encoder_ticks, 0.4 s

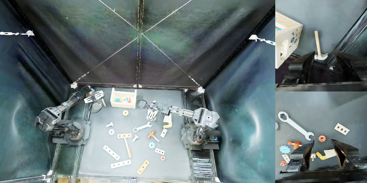R joints -24 5 19 0 59 0, 148 -120 101, 5 9 -99, 92 -38 1, 51. L joints 59 -12 38 0 58 122, 252 323 101, 8 -5 -99, -44 89 -9, 52. Camera -213 -5 1246, 44 0 -90, 3 -100 2
1780,2106,2261,2049,2723,2046,51,2722,1911,2483,2052,2705,3437,52

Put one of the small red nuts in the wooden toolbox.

1787,2107,2320,2051,2691,2067,51,2722,1915,2483,2052,2705,3437,52
